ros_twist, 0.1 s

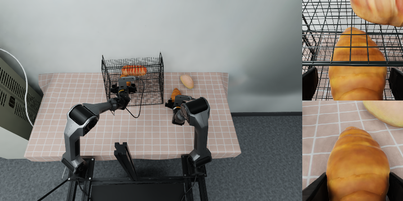R 395 -242 19, 84 -11 -53, -13 -99 0, 63. L 458 85 109, 85 6 -53, 6 -100 -1, 86. Camera -172 -42 1003, 50 -3 -87, -3 -100 2

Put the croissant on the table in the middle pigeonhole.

right_twist: {linear: {x: -0.012, y: 0.003, z: 0.090}, angular: {x: 0.00, y: 0.00, z: 0.00}}
right_gripper: {position: 0.022}
left_twist: {linear: {x: -0.090, y: 0.006, z: 0.048}, angular: {x: -0.05, y: -0.03, z: 0.08}}
left_gripper: {position: 0.100}
